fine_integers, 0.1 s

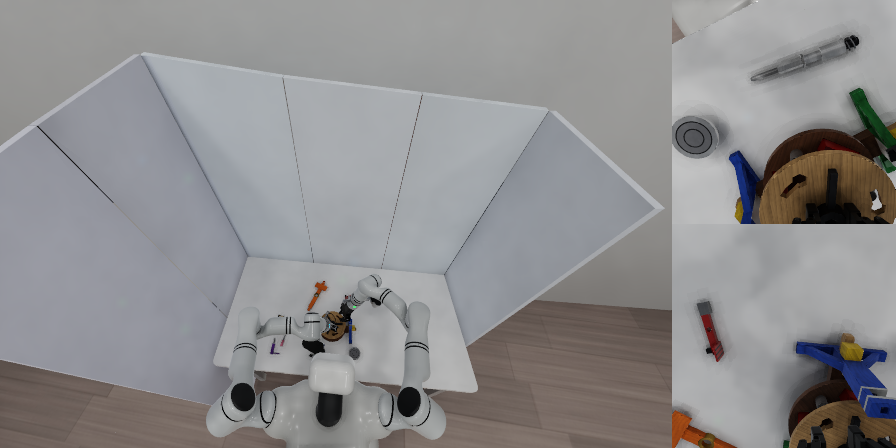R 379 -39 126, -5 34 -94, -99 -15 0, 28. L 343 10 107, 30 -16 -94, 47 88 0, 28. Camera -51 -41 1334, 63 2 -77, 2 -100 -2
37886,-3937,12603,-21873,18889,3878,2753,34329,1047,10680,6799,27234,-1188,2751

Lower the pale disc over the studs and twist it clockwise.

37904,-3933,12603,-21853,18882,3856,2705,34361,1048,10433,6574,27272,-1158,0
